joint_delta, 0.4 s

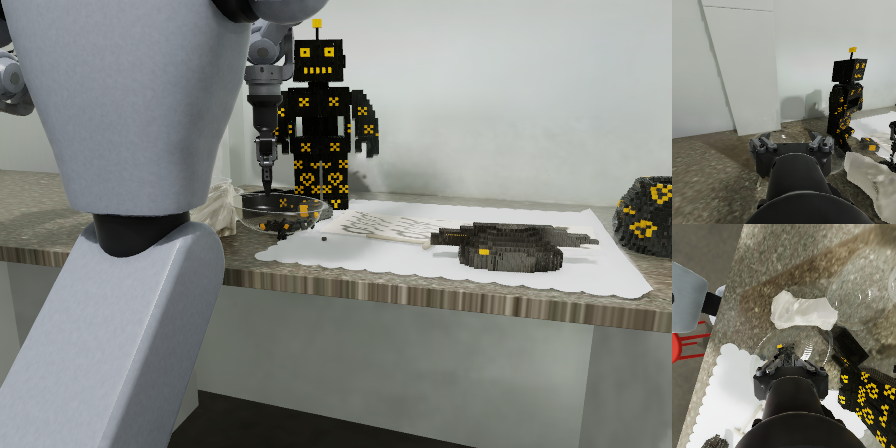R joints -114 -82 72 108 71 -33 -38, 362 -24 83, 0 0 -100, 93 37 0, 19. L joints 100 -62 -73 -135 -40 35 22, 416 330 221, 92 -26 -29, -27 -96 -1, 90. Camera -607 -448 270, 93 27 -24, 28 -96 0

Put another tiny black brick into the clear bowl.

R524583477570542469555499
